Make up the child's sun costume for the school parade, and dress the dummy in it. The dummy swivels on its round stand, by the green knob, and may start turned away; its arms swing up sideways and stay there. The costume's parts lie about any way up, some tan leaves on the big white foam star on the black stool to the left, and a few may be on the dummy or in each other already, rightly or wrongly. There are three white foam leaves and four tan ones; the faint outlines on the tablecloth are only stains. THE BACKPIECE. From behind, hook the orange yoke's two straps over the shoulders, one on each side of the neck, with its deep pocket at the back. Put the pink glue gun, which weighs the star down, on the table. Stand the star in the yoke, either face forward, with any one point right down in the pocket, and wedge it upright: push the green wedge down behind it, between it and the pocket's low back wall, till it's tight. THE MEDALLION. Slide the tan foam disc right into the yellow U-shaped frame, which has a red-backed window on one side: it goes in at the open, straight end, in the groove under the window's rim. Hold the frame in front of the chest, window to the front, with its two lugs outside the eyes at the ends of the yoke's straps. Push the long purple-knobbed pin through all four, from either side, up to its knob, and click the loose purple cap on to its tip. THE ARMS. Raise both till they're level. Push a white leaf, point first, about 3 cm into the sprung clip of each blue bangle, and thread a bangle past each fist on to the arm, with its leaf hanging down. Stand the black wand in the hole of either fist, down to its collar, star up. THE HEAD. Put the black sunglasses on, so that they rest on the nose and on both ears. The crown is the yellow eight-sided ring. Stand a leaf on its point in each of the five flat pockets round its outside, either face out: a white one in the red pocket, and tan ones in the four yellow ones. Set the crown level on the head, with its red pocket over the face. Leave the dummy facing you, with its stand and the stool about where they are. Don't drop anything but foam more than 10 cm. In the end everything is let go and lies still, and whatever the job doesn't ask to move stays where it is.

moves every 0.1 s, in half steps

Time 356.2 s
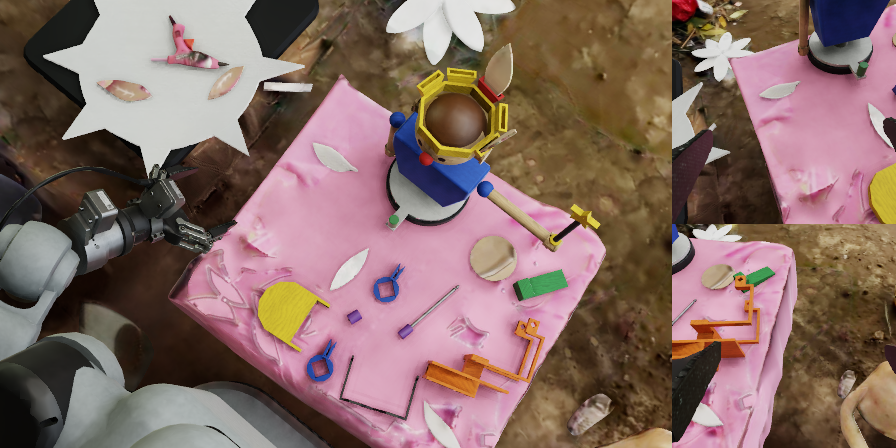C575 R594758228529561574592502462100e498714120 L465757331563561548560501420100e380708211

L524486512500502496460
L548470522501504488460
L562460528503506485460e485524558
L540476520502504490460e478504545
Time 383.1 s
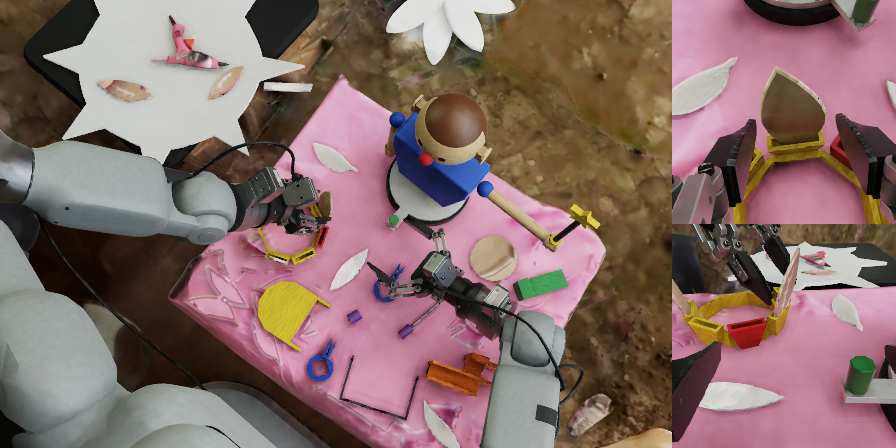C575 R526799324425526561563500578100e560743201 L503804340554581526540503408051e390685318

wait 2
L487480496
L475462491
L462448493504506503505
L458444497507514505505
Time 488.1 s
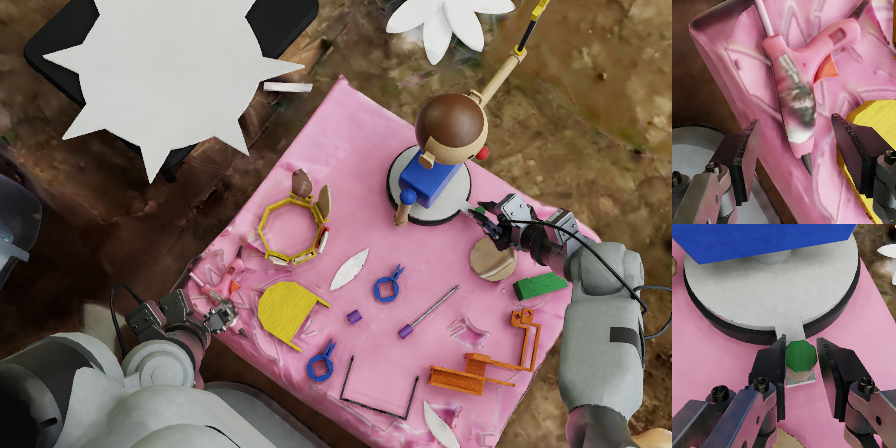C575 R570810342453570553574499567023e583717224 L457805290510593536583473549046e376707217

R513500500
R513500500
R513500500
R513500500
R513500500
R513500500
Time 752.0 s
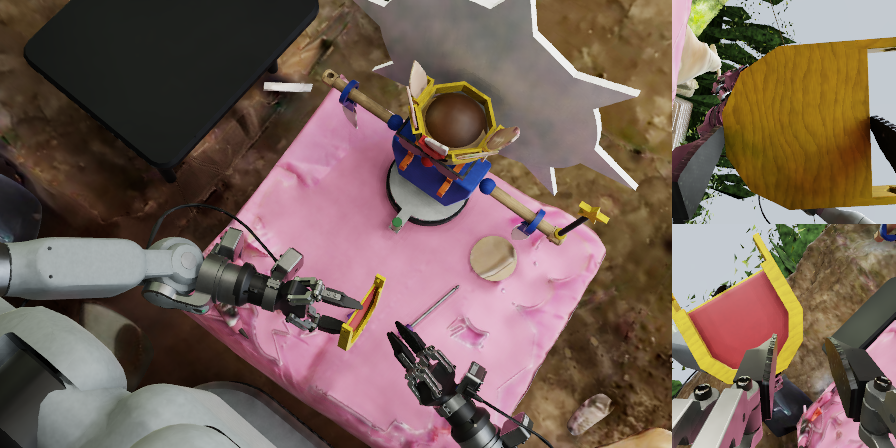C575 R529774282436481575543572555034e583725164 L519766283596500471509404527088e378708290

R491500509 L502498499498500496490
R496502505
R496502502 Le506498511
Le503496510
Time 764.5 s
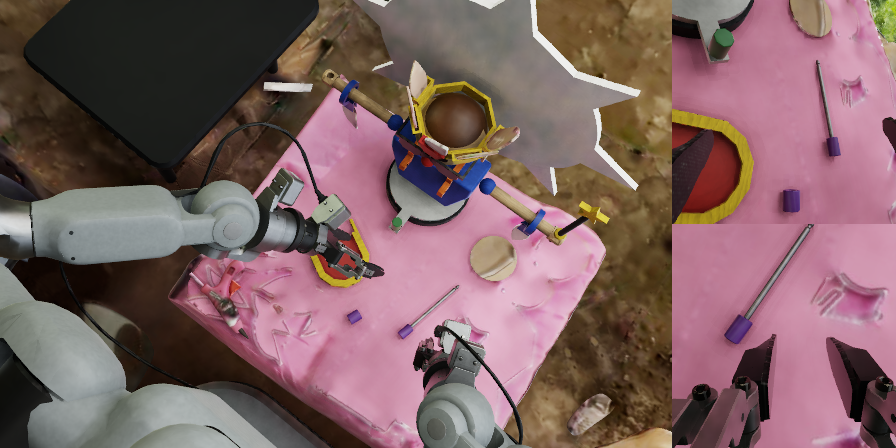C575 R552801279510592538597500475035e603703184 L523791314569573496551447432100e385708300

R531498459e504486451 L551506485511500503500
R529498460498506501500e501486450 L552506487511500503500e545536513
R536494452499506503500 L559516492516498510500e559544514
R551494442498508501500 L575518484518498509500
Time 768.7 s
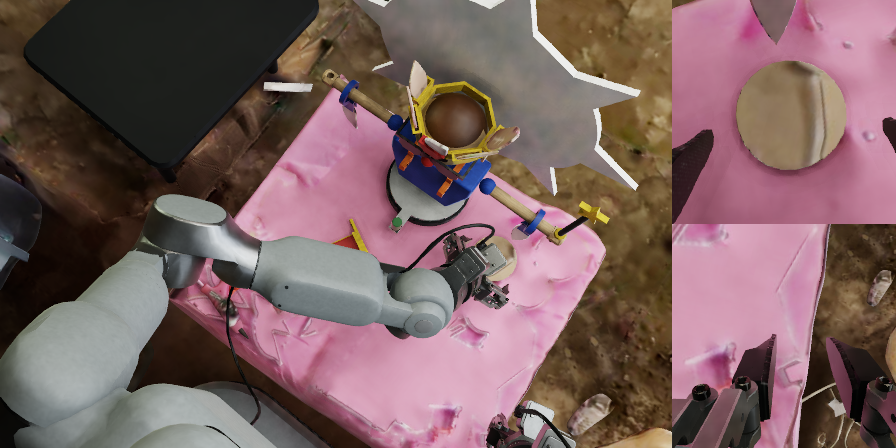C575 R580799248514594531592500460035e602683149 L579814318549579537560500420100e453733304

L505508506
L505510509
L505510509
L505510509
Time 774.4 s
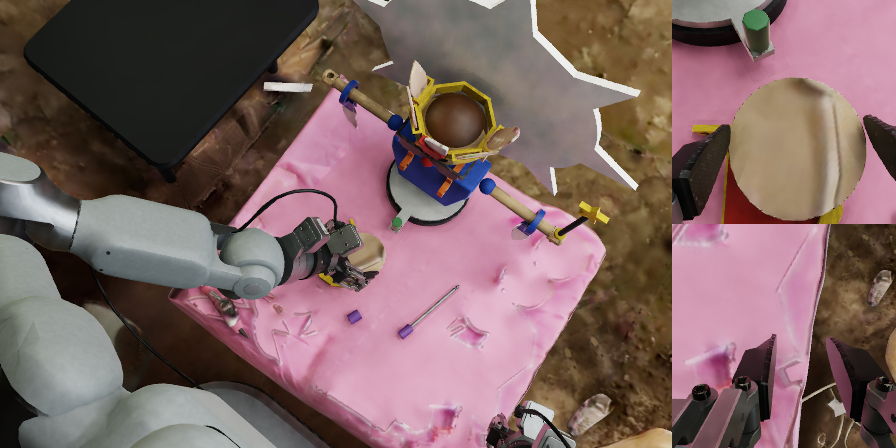C575 R580799248514594531592500460035e602683149 L521809321556579523547492412082e396708311

L442516557500502500490
L459512542
L467510533500502500490
L472508528
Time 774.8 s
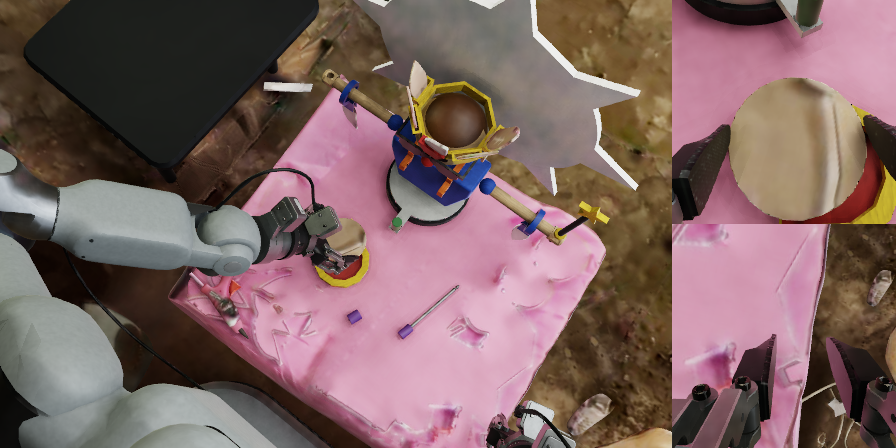C575 R580799248514594531592500460035e602683149 L513811328557579521545491411082e392703311

L467508533501500502490
L476506524498502501490
L483504520
L485504524e492498493
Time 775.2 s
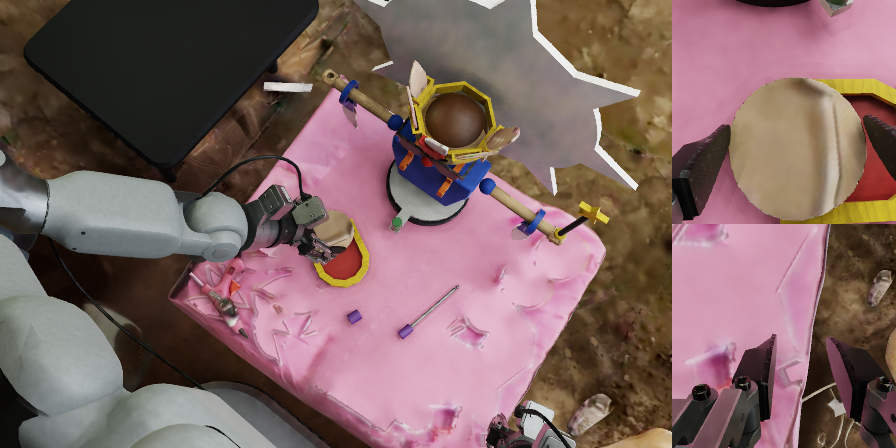C575 R580799248514594531592500460035e602683149 L508813332557580520544490411082e390700311

L490502516e494502492
L490502512
L490502512
L490502514
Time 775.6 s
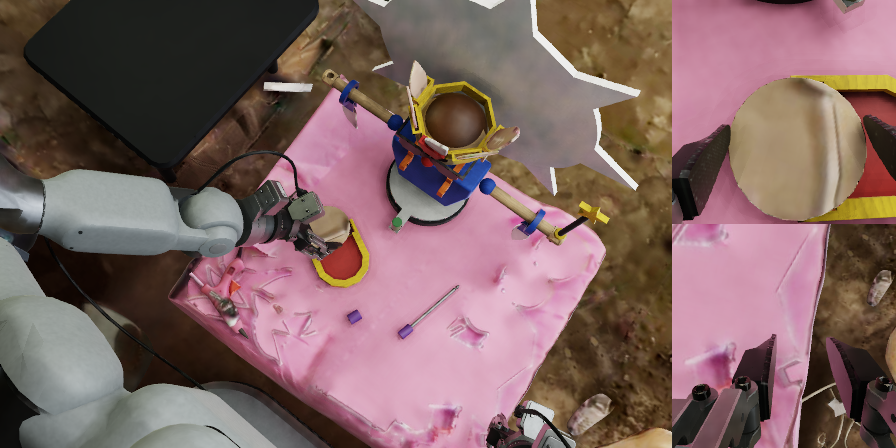C575 R580799248514594531592500460035e602683149 L506813333557580520544490411082e389700310

L490502514
L494500510
L499500507
L502500504
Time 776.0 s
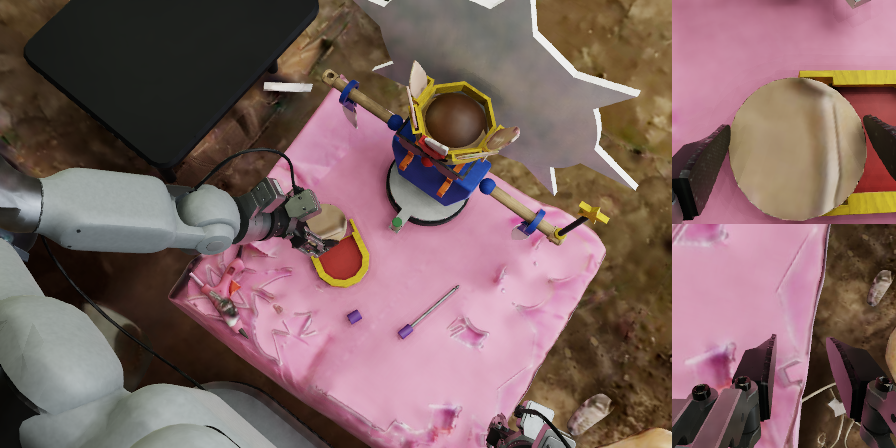C575 R580799248514594531592500460035e602683149 L505814335557580520545490411082e389699310

L502498504
L502498504
L502498504
L502498504
L502498504
L502498504
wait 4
L501504502500502500490
L500508504
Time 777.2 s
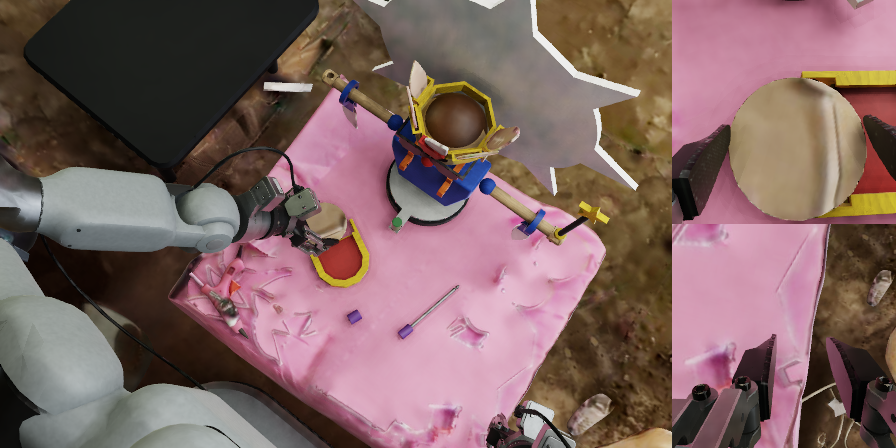C575 R580799248514594531592500460035e602683149 L505814335557580520544490411082e389699310

L499512507499502503490
L503512505
L504512503
L502512499498502501490
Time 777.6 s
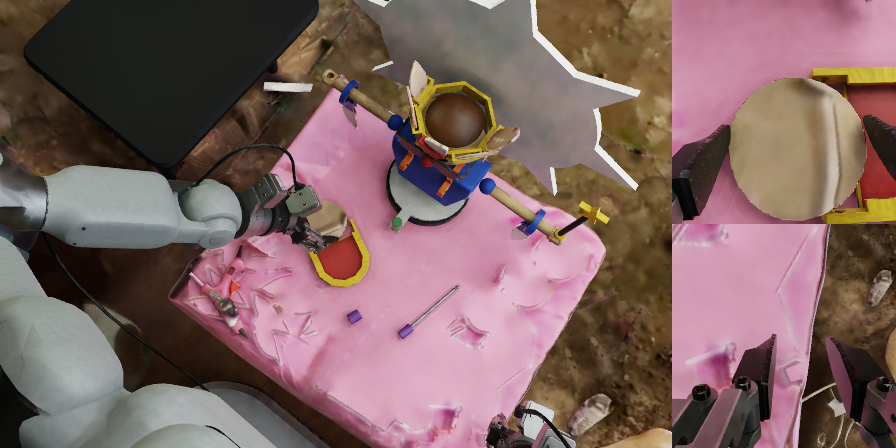C575 R580799248514594531592500460035e602683149 L505816337556580519544491411082e390700311

L503510494
L504508491
L506508486
L503512489
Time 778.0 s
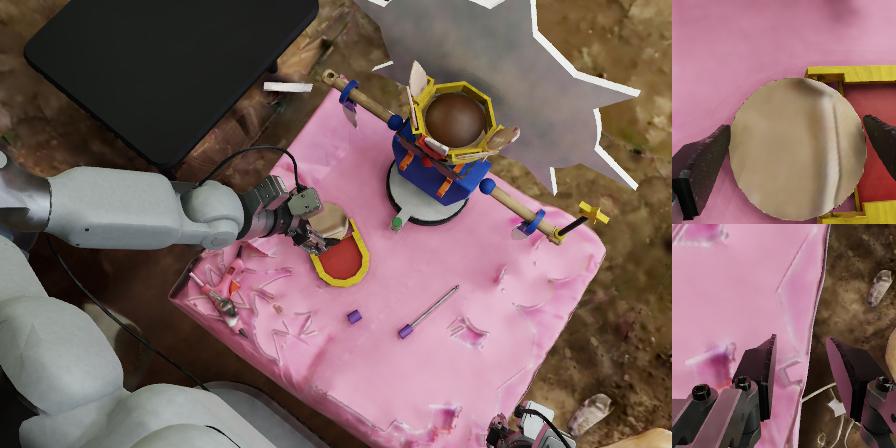C575 R580799248514594531592500460035e602683149 L506817336557580518543490410082e391701311

L502514490
L499514494
L500514496
L497516495
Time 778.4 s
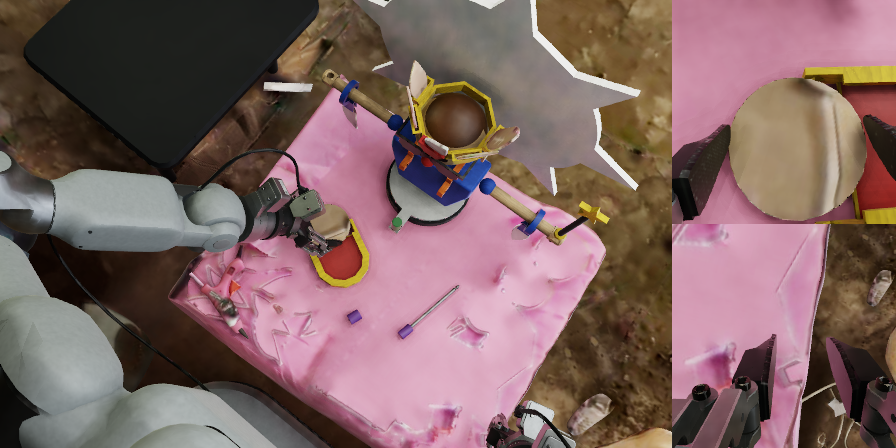C575 R580799248514594531592500460035e602683149 L507818336557580519543490410082e391703310

L500500500500500500490
L500500500
L499500498
hold
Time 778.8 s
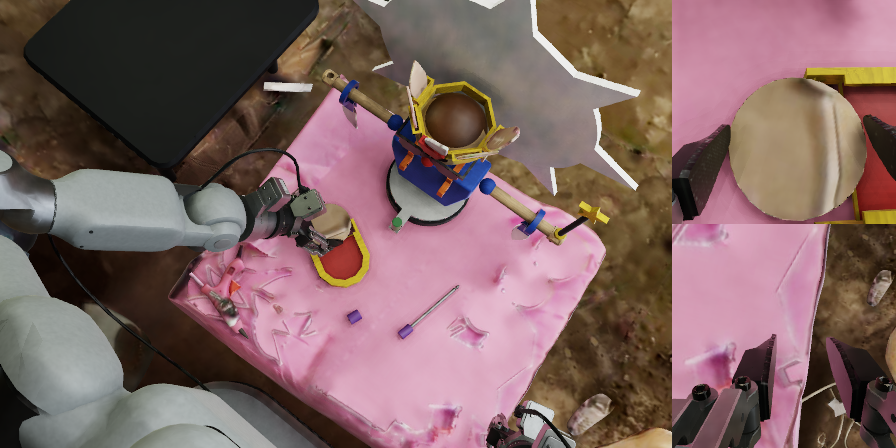C575 R580799248514594531592500460035e602683149 L507818336557580519543490410082e391703311

hold
hold
L499500498500500500514
L499500498500500500507
L499500498500500500505
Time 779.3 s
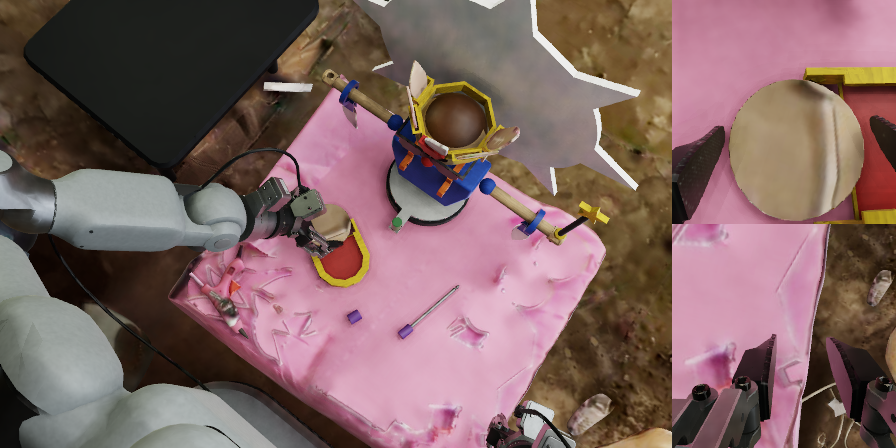C575 R580799248514594531592500460035e602683149 L507818336557580519543490410088e391703311

hold
hold
hold
L499498489491500496500
L501494479482500491500
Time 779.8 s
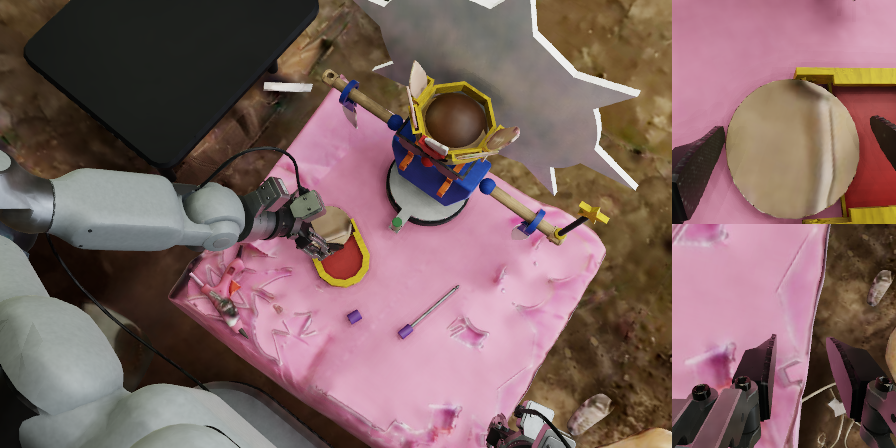C575 R580799248514594531592500460035e602683149 L507818333559579515542485411088e391702310

L501494479483500493500
L502492483487498493500
L509494477494500497500
L509498475
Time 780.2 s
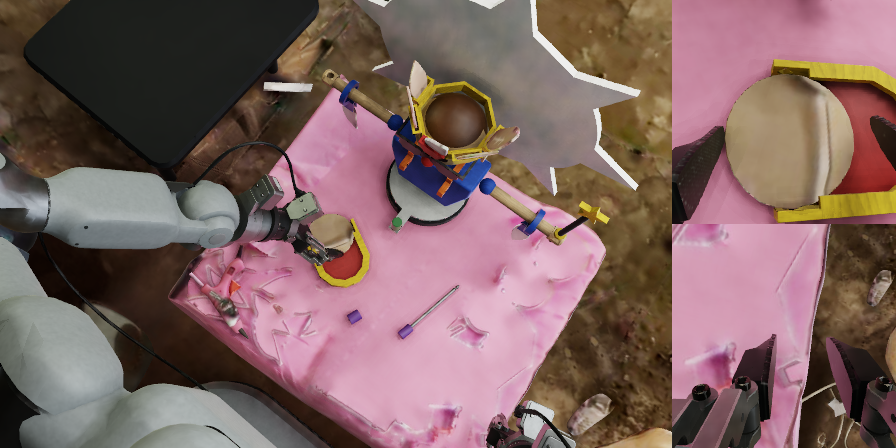C575 R580799248514594531592500460035e602683149 L508817330562578509542477412088e390701310

L515498472
L516500467
L516500467
L516500467
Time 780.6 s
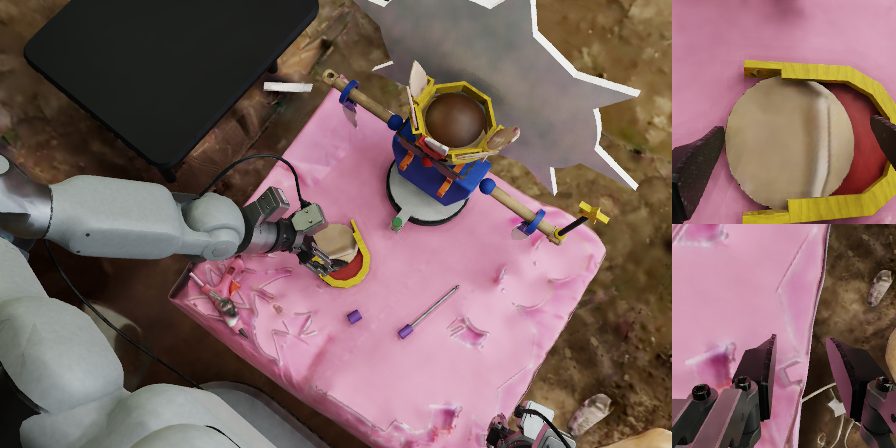C575 R580799248514594531592500460035e602683149 L510817325561578510542478412088e390703310

L516500469
L513500473
L511500478
L509500486
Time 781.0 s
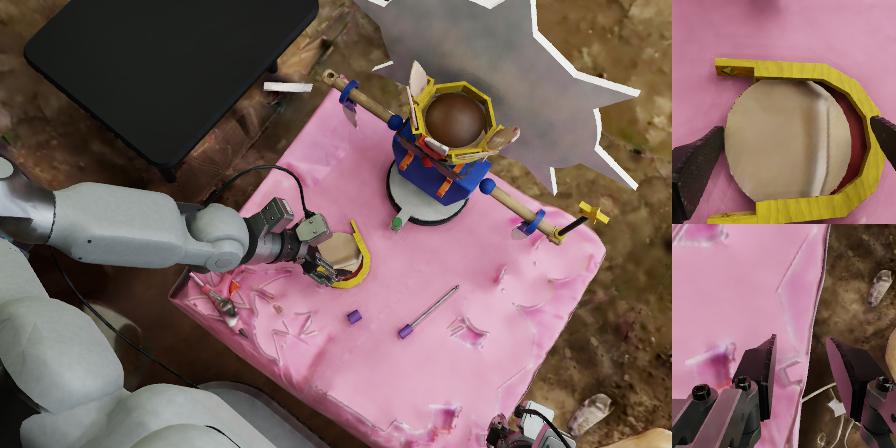C575 R580799248514594531592500460035e602683149 L512817321562578509542477412088e391704309

L509500486e500512491
L509500486e499512489
L510498486
L510498488
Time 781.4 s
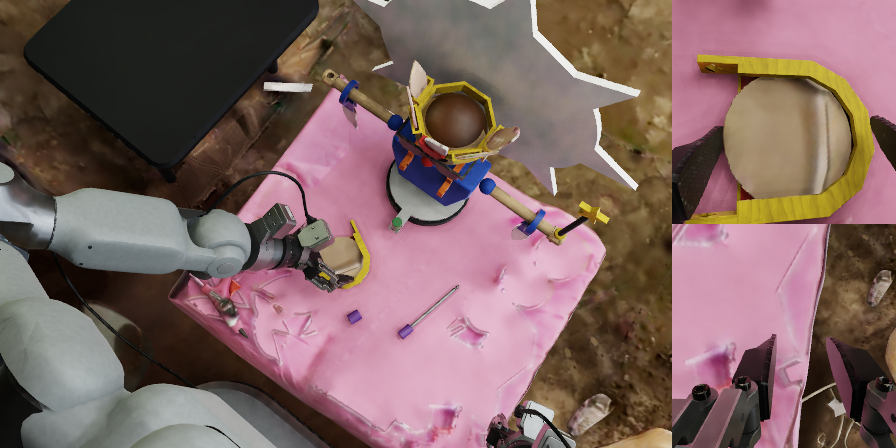C575 R580799248514594531592500460035e602683149 L512817318561578509542477412088e391706308

L510498488
L508498494
L505498497
hold
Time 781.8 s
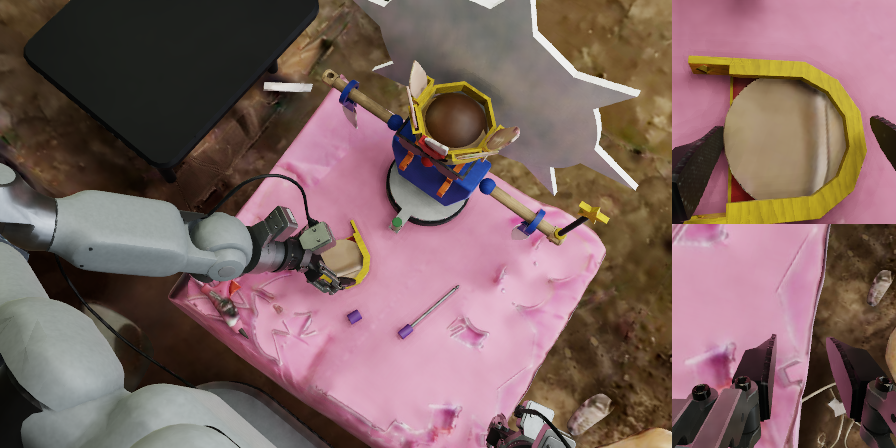C575 R580799248514594531592500460035e602683150 L513817317562578509542477412088e391706308

L504498498
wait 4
R478504518500508500500 L503500501499500498512
R456508537500514500500 L502500499499500498512
R430508552500514504500 L500500500500500500509
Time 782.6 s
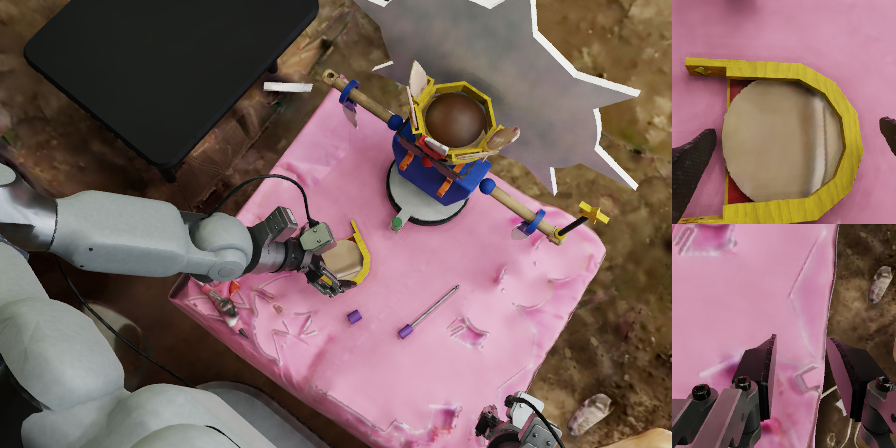C575 R577799251517594530589499455035e603687154 L514817317562578509542477412097e391706308

R452504534499510503500
R456504537501508502500 L499502503504500503500
R451508539498514501500 L499504503507500505500
R436510551499514503500e481580564 L502502499509500504500
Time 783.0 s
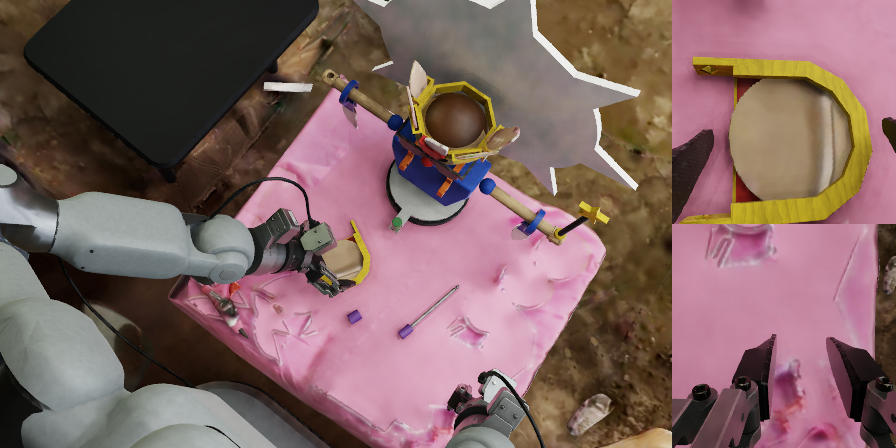C575 R565800259519594527584499446035e602699167 L513817318560579512542481411099e391707308

R458508536501510502500e482558539 L502502495
R459510533501512502500 L499504494505500504500
R454510537498514501500 L496506497507500505500
R436510551499514503500 L501504493507502505500
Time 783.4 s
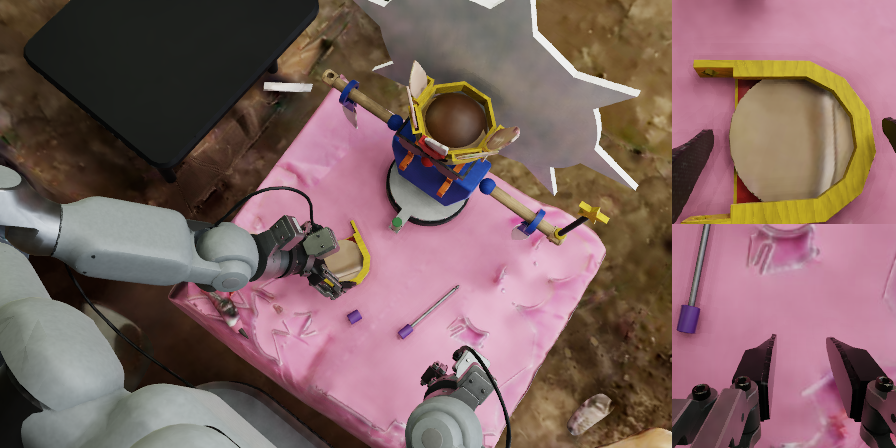C575 R556802267520595525579499439035e598711177 L513818318558580516543487411099e392708307

R461508534498510501500 L499504494505502504500
R459508533499510503500 L500502496505500504500
R455510539498516501500 L500502500507500505500
R438510550499516503500 L502504495509502504500
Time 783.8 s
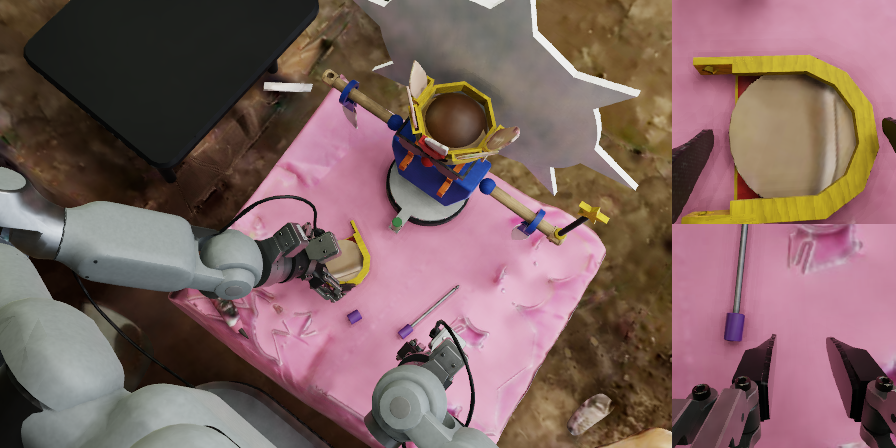C575 R547803275522595523573500431035e592720189 L513818318555581520543493410099e393709307

R459510535498510501500 L500504496506500503500
R466520529498510501500 L498504496505500504500
R459532535498514501500 L498504496507500505500
R453534536500512500500e463524562 L500504496507502505500
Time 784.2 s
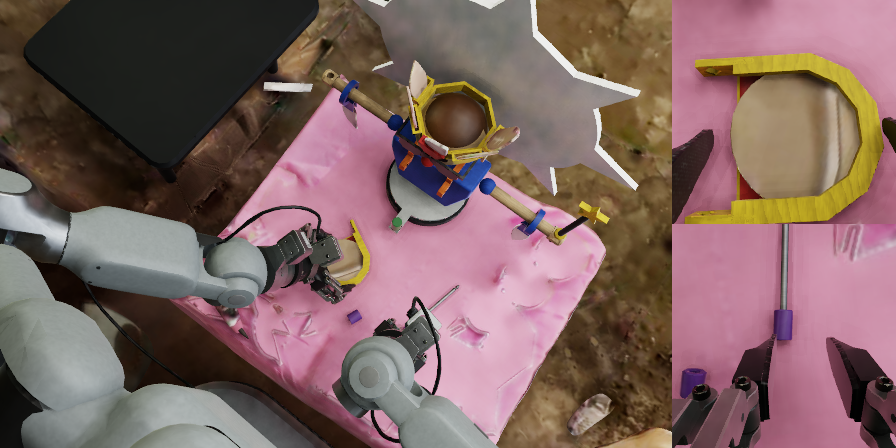C575 R538807282523595520567500426035e585726199 L512819318552582524543499410099e394711307

R478520518500508500500e485506540 L501504493504502503460
R498508505 L498504496501500502460
R504500503 L499502498500500500460
L499502498500500500460
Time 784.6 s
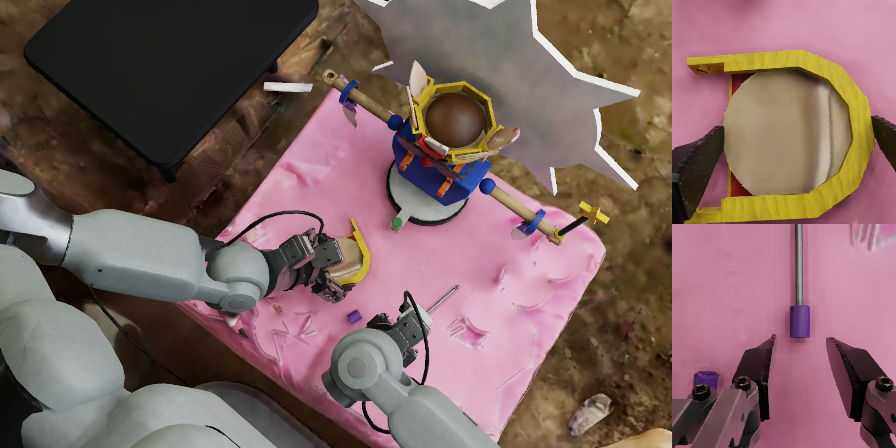C575 R536809283523595520565500424035e583727203 L513819318552582525543501410088e394711307

L499502498500500500460
L499502498500500500460
L495480503
L492464506
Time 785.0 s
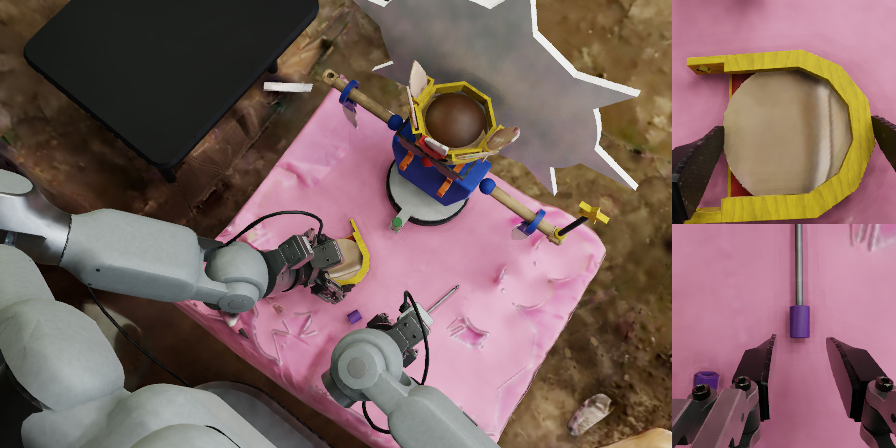C575 R537809283523595520565500424035e584727204 L512817317551582525543500410088e393710307

L494462510
Re514480522 L497466515
Re518474527 L494472514
R505498504 L492476515e487486496
